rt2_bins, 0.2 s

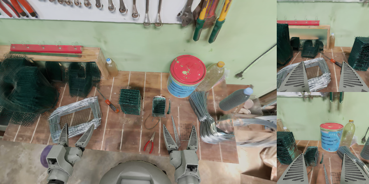R 519 -221 195, 90 0 -43, 0 -100 0, 119. L 514 241 181, 90 3 -44, 2 -100 -1, 119. Base. Camera 410 -86 857, 39 7 -92, 4 -100 -6

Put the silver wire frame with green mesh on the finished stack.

0 128 128 128 128 128 128 2 128 128 128 128 128 128 3 136 128 128
